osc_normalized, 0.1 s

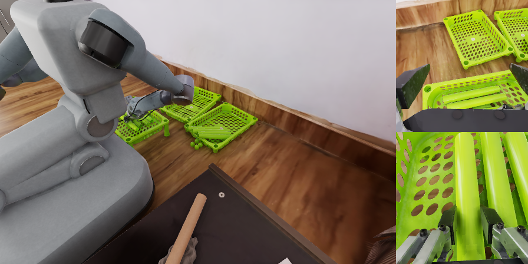R 219 282 81, 3 67 -74, 99 -10 -4, 29. L 304 325 381, 79 -23 -57, -28 -96 -1, 101. Camera -249 -723 866, 58 49 -66, 64 -77 0

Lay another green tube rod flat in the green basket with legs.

[0.002, 0.003, -0.001, 0.000, 0.000, 0.000, 0.18, 0.000, 0.000, 0.000, 0.000, 0.000, 0.000, -1.00]
